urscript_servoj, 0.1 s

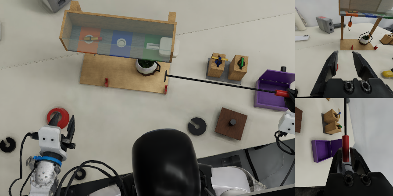R joints 29 -53 -55 7 10 -42 53, 199 -363 167, 89 20 -42, 46 -22 86, 16. L joints 50 62 39 -43 -68 6 -5, 232 219 154, 90 -29 -32, -31 -95 0, 33. Camera -5 42 1085, 27 -4 -96, -16 -99 0
servoj([0.5087, -0.9298, -0.9552, 0.1299, 0.1791, -0.7332, 0.9326]) # right
rq_move(205) # right
servoj([0.8657, 1.0800, 0.6753, -0.7524, -1.1905, 0.1038, -0.0789]) # left
rq_move(149) # left

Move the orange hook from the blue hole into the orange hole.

servoj([0.5271, -0.8197, -0.8839, -0.1552, 0.0127, -0.5632, 0.8163]) # right
rq_move(255) # right
servoj([0.9023, 1.0947, 0.6702, -0.7405, -1.1891, 0.0700, -0.0755]) # left
rq_move(146) # left
